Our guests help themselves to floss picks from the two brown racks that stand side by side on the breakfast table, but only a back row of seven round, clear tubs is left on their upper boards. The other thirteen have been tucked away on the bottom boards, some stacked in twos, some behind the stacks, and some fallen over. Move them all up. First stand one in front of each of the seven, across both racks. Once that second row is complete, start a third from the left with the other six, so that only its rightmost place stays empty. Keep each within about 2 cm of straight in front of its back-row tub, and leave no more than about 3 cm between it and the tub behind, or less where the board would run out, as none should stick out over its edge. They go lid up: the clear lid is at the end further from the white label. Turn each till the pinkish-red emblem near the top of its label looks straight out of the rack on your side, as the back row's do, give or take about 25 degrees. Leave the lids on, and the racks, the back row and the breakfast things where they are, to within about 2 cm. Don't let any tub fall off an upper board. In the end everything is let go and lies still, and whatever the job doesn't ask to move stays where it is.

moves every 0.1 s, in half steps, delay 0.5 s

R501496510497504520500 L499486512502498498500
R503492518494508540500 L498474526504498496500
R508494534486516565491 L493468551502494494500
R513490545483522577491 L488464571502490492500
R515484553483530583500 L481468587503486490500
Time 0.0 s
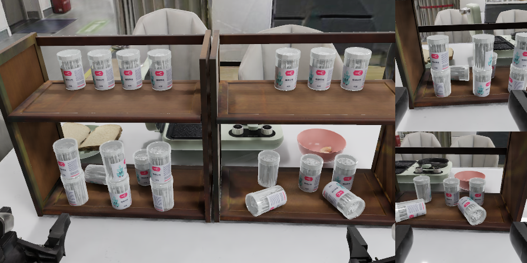C531 R568610356499514599600500501084 L426606363509509599599506491084

R516478559485534583500 L478472598505482488500
R516482563483536581500 L476484606507478490500
R514486565483540579500 L475492612508474492500
R514490565483542577500 L481502615508474496500
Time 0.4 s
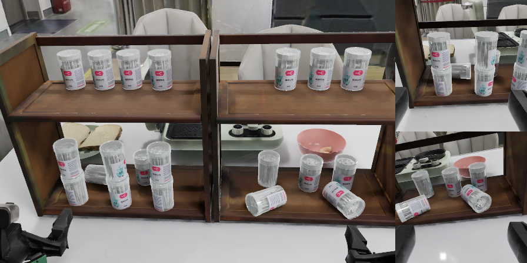C531 R568615358500524597597523495078 L426607368507513599600506492084

R512492567483544577500 L489510615508476498500
R510494568482546575500 L496512596506484500500
R508496566482546573500 L499508576506492500500
R506500564480546573500 L503492546508498500500
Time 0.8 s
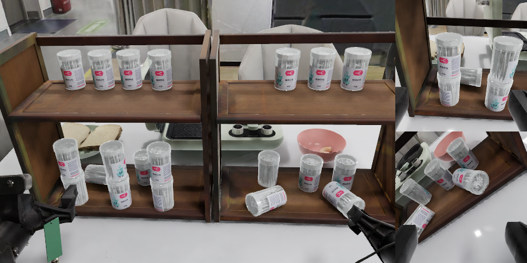C531 R570618366503541591572562469076 L423608383499518598600500501084

R502498564478548571500 L503478524510500497500
R498498562478550571500 L503466510512500497500
R498498562476552570500 L502462506514500497500
R502498560476552566500 L502464506514500497500
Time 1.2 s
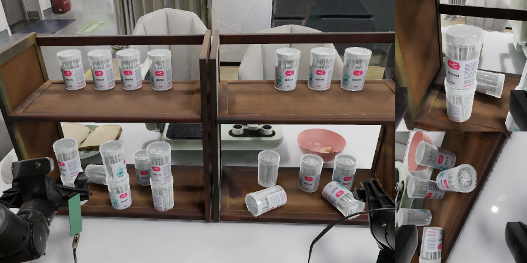C531 R572622375506557582528578444076 L421615401487523596599501514084

R502496560478552565500 L502464506512500497500
R502496560480552565500 L502468504512500497500
R500496562480552567500 L502476502508500500500
R500496560484546563500 L500488500
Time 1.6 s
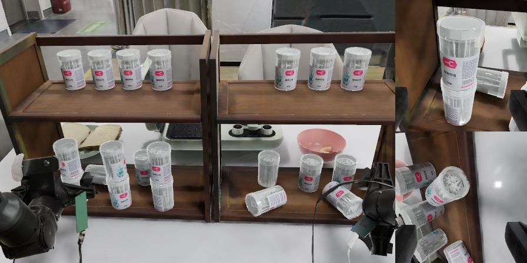C531 R573627384503570571477570432076 L421618404486525596599502514084

R501494558485542557500 L500494500
R503492548491528543500
R502490540496518530500
R495480524501506518500
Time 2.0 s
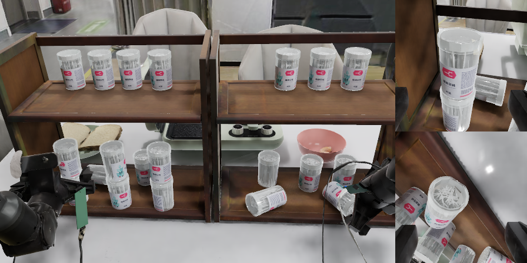C531 R574632394497581559434543438076 L421615405486521597599500514084

R489466513505500512500
R486458507506496508500
R486454505506494506500
R486454505506494506500
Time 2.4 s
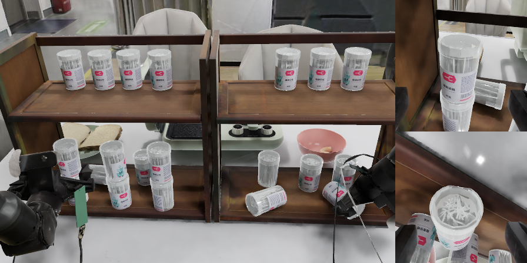C531 R576638403489585552412517455076 L421614405486520597599500514084

R486454505506494506500
R488460501506494504500
R490472499504496504500
R494486498
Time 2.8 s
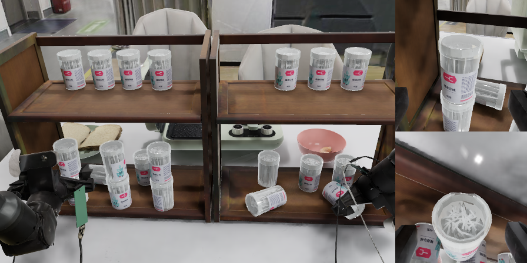C531 R577640404488585551410512458076 L421614405486520597599500514084

R496494500
hold
hold
hold
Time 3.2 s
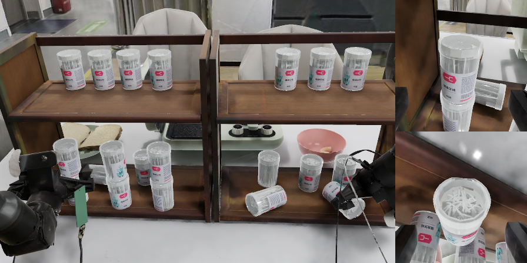C531 R576636405486584553410512457076 L421614405486519597599500514084

hold
R503520516504504498500 L499500524502502500500
R506538534506508498500 L499500548
R500558534502506498500 L494506566
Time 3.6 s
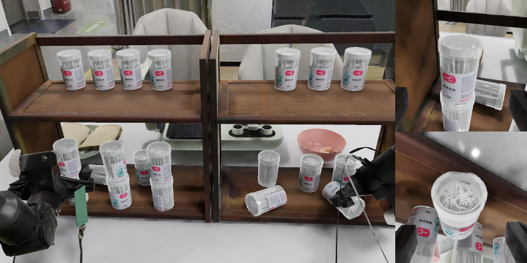C531 R575635405484583553411511456076 L421614405486519597599500514084

R491568525496502500500 L490512575
R491548515 L488516567
R494528508 L487516557498500498500
R496512506 L490514537498500498483
R496508504 L493510520498500498483
R498506502 L494508508498500498492
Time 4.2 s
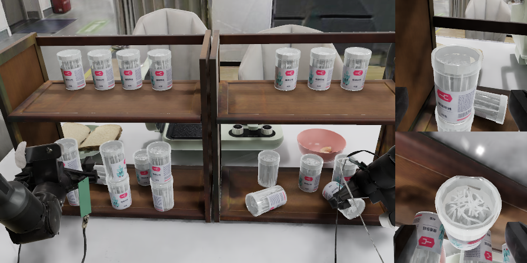C531 R576640409486583555409512459076 L421613413486517598599500514084

R498506500 L496504502
R498506500 L496502500
R498506500
R498506500500500500465
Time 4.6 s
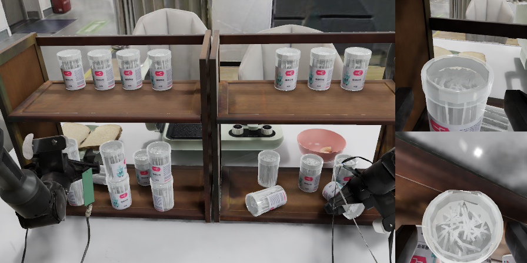C531 R575645410486583554409511459076 L419615422486517598599500514072

R498504500500500500465
R498502500500500500480
R500502498498500500492
R500502498498500500492
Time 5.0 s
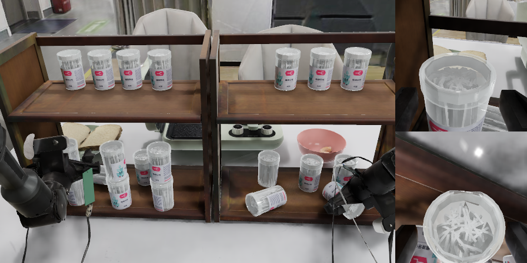C531 R575645410486583554409511459076 L419616423486517597599500514067

R500500498500500500492
L500498500500500500473
L500498500500500500473
L500498500500500500486
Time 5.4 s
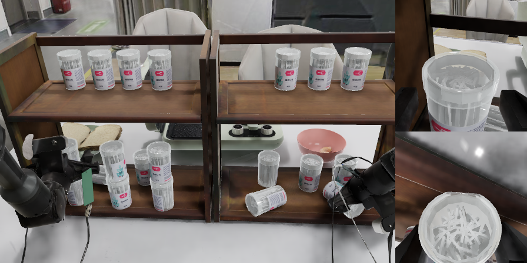C531 R575645411486583554409511459049 L419616423486518597599500514067

L500498500500500500492
L500498500500500500492
L500498500500500500492
R502488496500498496490
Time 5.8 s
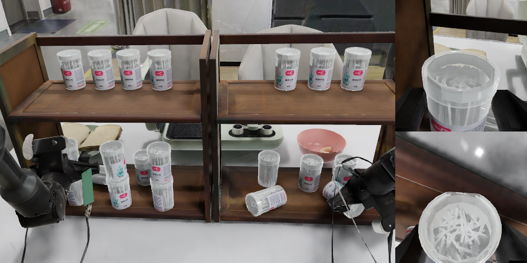C531 R575645411486583554409511459049 L419616423486519597599500514052

R504476492503496490490
R502452472512482471490 L503496488496504494490
R501430456521470455490 L506492474491506488490
R496410432528456440490 L507490447483506477490
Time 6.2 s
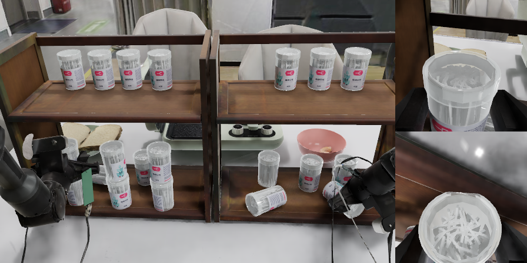C531 R575645411486583554410512459049 L419616423486519597599499514049

R493400416532448434490 L506494428474506467490
R494396408528440432490 L501498424470502466490
R497396410522438433490 L500502430470498466490
R499394422510434431490 L500508436468496468490
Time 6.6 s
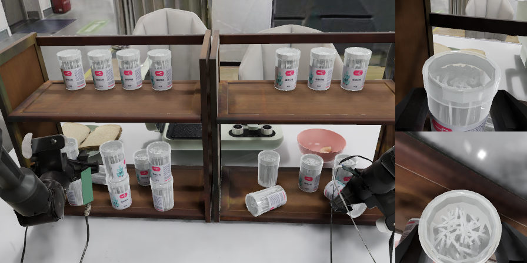C531 R575641407490582556413520454049 L419615422487520597599498513049

R508394431502436430490 L500510440466492468490
R517386449496440428490 L500512440462490470490
R524374465496442426490 L500508440462486470490
R527364484493446424490 L498500440460482468490
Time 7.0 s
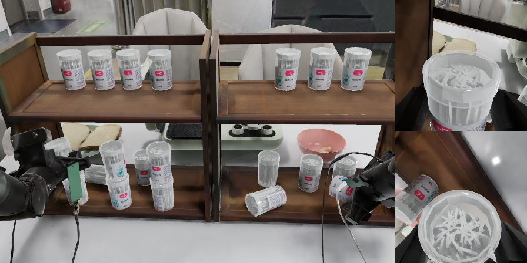C531 R572624393496575566443553437049 L420610412494531595598483512049

R528360496493448422490 L498494438458478468490
R530354524497450420490 L496480440458476470490
R533352548501454418490 L497470444458474474490
R534370596507458413490 L505450458457478477490
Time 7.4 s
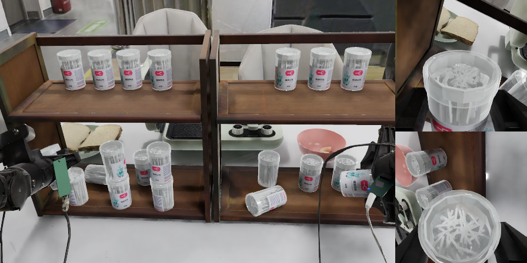C531 R571606380497576565493565425049 L420608401496546589593468520049

R532384632511462411490 L510432469455480479490
R530424667511468411490 L530416502457502483490
R525452683511472415490 L548414529457524485490
R521488675510478427490 L558418561481548479490
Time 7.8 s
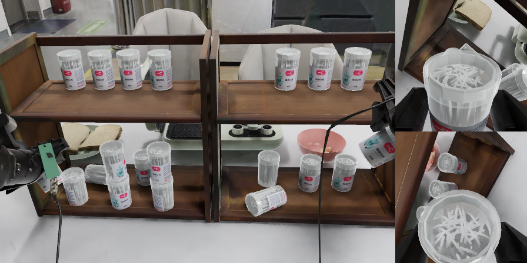C531 R574582378508576564542556428049 L419602392495561579583458538049

R518508663510482439490 L561420579506564472490
R513512623509488455490 L539426586538554472490
R511506591508492467490 L519428587560540470490
R511486555511494477490 L497440582574514490490
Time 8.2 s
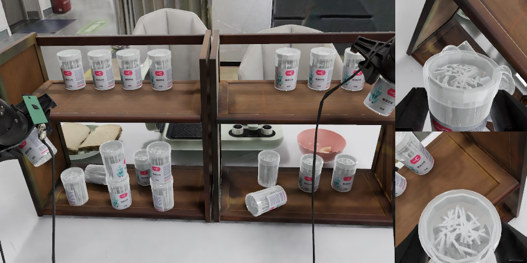C531 R577566393522570568574534442049 L420585388495572570574456551049

R510474533513496485490 L483452581579494507490
R509474521511496489490 L477474578569480522490
R507474518511498489490 L480486573560474530490
R507474518511498489490 L482504569542468538490
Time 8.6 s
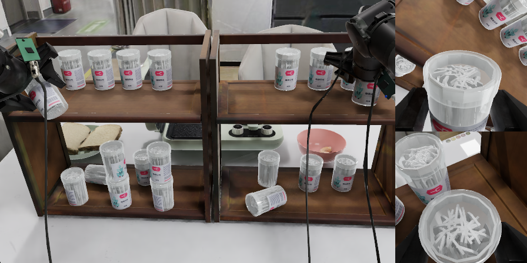C531 R579574418535564569587505450049 L427566401523564573580444524049

R507474518512498491490 L480518567529460542490
R507474514512498491490 L486526559514462535490
R505476510510498495490 L493538545498470528490
R502480504508500498490 L496548540486468531490
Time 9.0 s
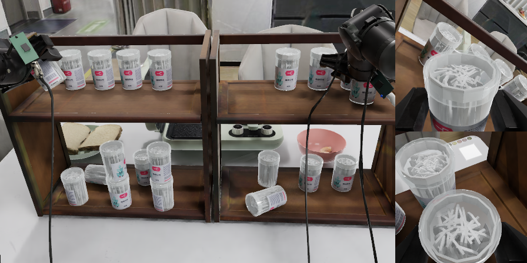C531 R579574422536562569588502452049 L423557413517529594585447501049

R502488500 L504554538480470529490
R502492498 L514550539480476529490
R500494498 L522544535481486523490
R500496498 L526536535483494519490
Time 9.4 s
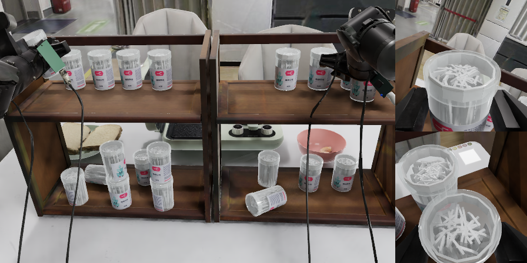C531 R580574424538559571588500453049 L419555423491509599594468511049

R500496498 L524532533485498519490
R500496498 L522528533487498519490
L528528536489502517490
L532526540489504515490
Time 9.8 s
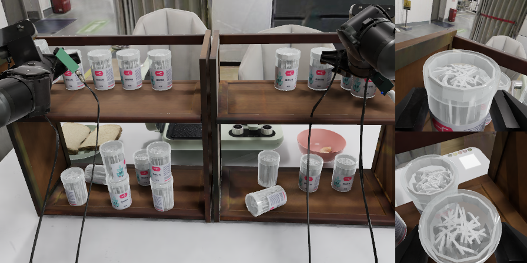C531 R580572424538557572588500453049 L415562427467513593592482535049

L536518534491510513490
L536510526495514510490
L535504520496516508490
L535502520498518508490
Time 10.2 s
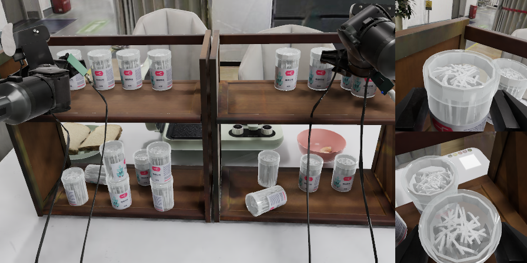C531 R580572424538557573588500453049 L413566429455517588588492547049

L535502520498518508490
L535504520498518506490
L533502518498518506490
L525502515498514504490
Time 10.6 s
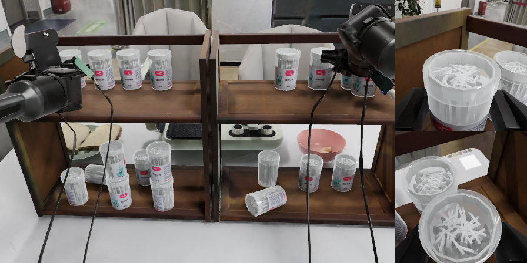C531 R580572424538557573588501453049 L413569431451519585586496551049

L517500509500508504490
L506500504
hold
hold
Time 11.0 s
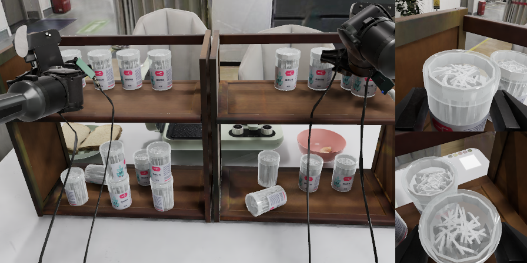C531 R580571424538557573588501453049 L414569432452518586587497549049

hold
hold
hold
R502512502 L498514500
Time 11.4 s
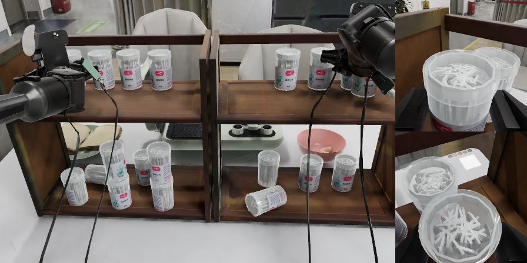C531 R580571424538557573588501453049 L418569434457517589590500544049

R504520502 L496528502
R502524502 L496528502
R500524502 L496524502
R502516502498498498523 L496512500498500500524
R502510500498498498523 L496506498498498500524
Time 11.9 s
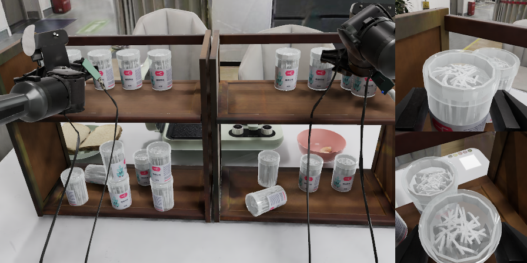C531 R580571424538557573588501453049 L418569434457517589590499544049

R502508500498498498514 L496504498498498500514
R504512500 L494502498
R504514500 L492502498
R504512500 L494502498
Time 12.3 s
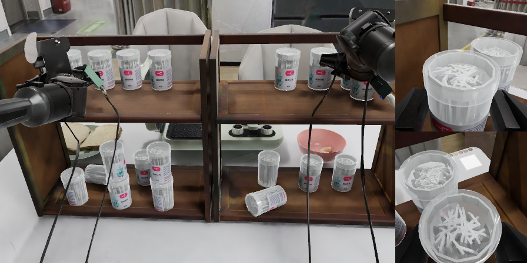C531 R580574425538557573588501453053 L418572435458518589590499543052

R502508500 L496502498
R502504500 L496502498
L496500498
R493492478496502500500 L505496478
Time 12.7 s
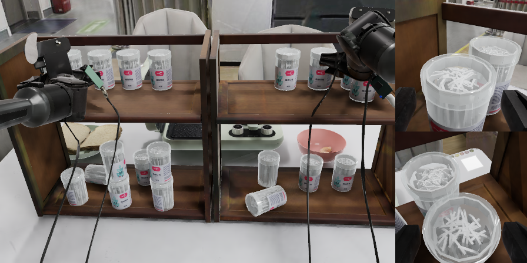C531 R580573425538556574588502453071 L418573435458518589590499543071

R485482457494504500500 L511492455500496500500
R464470436496496504500 L536486436502508498513
R448462427498488506500 L560484428504522496513
R430484410501466514500 L578492427504552492506
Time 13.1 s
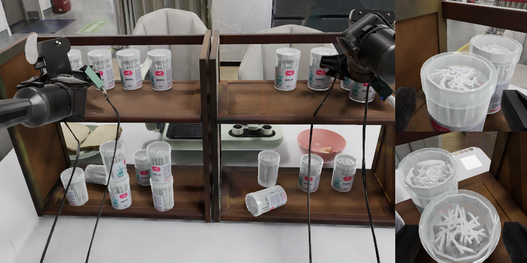C531 R580574425538557573589501454071 L418573435458518589590499543071

R420510395503450522500 L588504427503576488500
R423544392511444523500 L578516431497580488500
R434562402520444525500 L558528432489574491500
R452578439523456519500 L534532428480556493500
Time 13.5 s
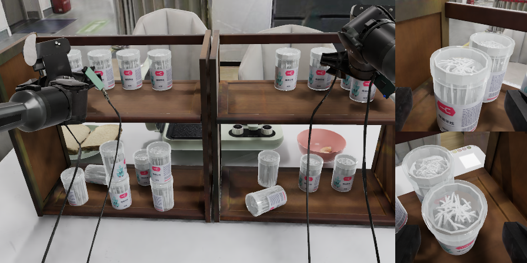C531 R578570418537557573589501454071 L421571428459518590591498542080

R462584470525468513500 L521536423471542492500
R472582504525480509500 L526536426469526488500
R479578521522488505500 L528536432469512482500
R488570537522496505500 L543548455482506475500
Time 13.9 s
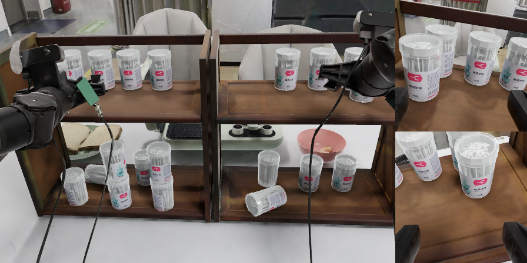C531 R567571399512557582597511478071 L433569415496517598600492505083

R493564545522502505500 L563558478496504466500
R495566550520510503500 L568570500510500473500
R497568552518516501500 L561572512519492479500
R505576552516532493500 L549576517519482489500
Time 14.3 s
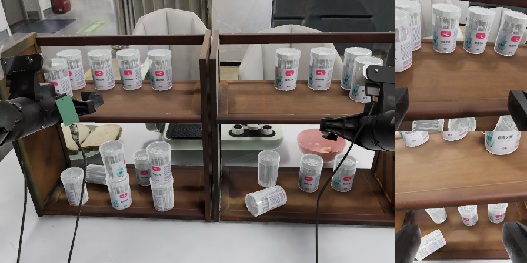C531 R562586391494547588599516499071 L438573401521529593598491481083

R511582549511542485500 L541582516516474497500
R507604546500554474500 L535582510511464509500
R497624544490562469500 L532582504507458516500
R483622557481562483500 L539582508503458524500
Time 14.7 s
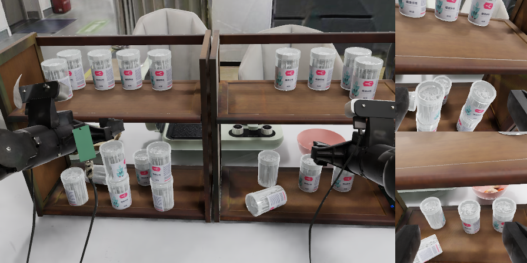C531 R560597395493537593599513503071 L450583394531531590595482473083

R474608572480558501500 L545582511502460528500
R482572573489540511500 L540562526501472524500
R492546567495524512500 L528544536501482516500
R500522540498512508500 L510522527505490510500
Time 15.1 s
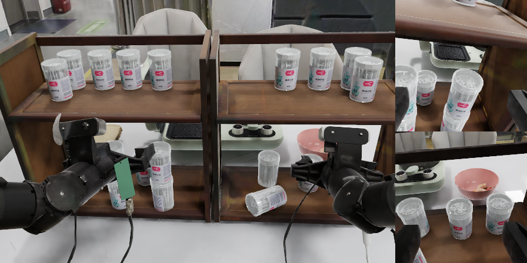C531 R559609402509532594599506488071 L460595395528524593595482476083

R501510520500506504500 L493506516506490506500
R500508506 L485498511506492504500
R498506502 L485492509508492504500
R498504502 L483492509508492504500
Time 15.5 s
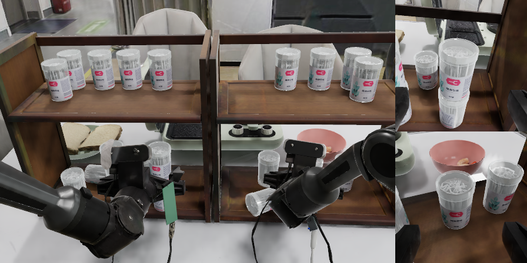C531 R555628414538541583591498458071 L472610396509529595600495492083

R498502502 L484492507508492504500
L486492507506494502500
L490494505504496502500
L494498502
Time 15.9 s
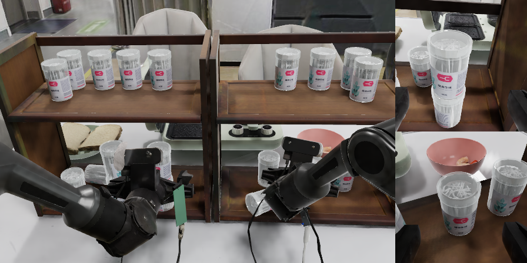C531 R555630417540542581590500456071 L474613398507530595600498493083

hold
hold
hold
hold
